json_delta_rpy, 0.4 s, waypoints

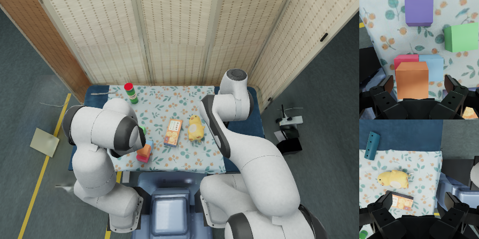R 329 -256 505, -1 -3 -100, -100 -1 1, 85. L 340 204 185, 1 0 -100, 95 -33 0, 85. Camera -92 -26 1340, 45 -3 -89, -4 -100 1

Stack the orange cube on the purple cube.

{"left": {"position": {"x": -19.3, "y": -25.6, "z": -10.6}, "rotation": {"roll": -0.4, "pitch": -0.5, "yaw": 1.5}}}
